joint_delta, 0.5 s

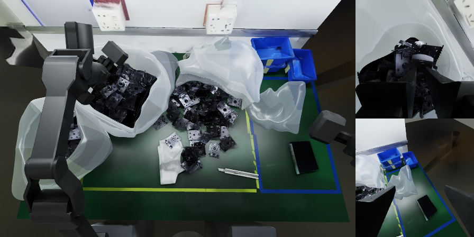R joints -25 69 79 -49 -1 0, 312 -374 302, 70 -31 -64, -41 -91 -1, 86. L joints 1 117 117 -59 0 -48, 510 234 198, 51 1 -86, 64 -67 38, 12. Camera 153 15 761, 35 0 -94, 1 -100 0

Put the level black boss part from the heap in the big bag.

L500499495504500500525
